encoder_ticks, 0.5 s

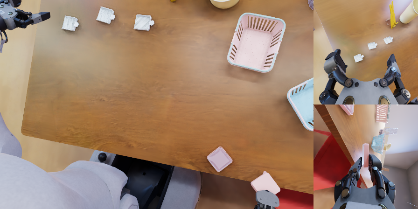R joints -137 -73 124 -88 -145 18 -47, 164 -455 62, 90 20 -38, 40 -5 92, 17. L joints 84 -85 -117 -117 60 -34 -70, 452 344 238, 77 -23 -59, -26 -97 3, 121. Camera 323 -276 854, -4 26 -97, 35 -90 -26
488,1222,3463,1047,400,2254,1514,17,3001,1079,713,722,2736,1663,1254,121

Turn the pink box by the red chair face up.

485,1224,3465,1041,863,1746,1551,12,3001,1079,713,722,2736,1663,1254,121
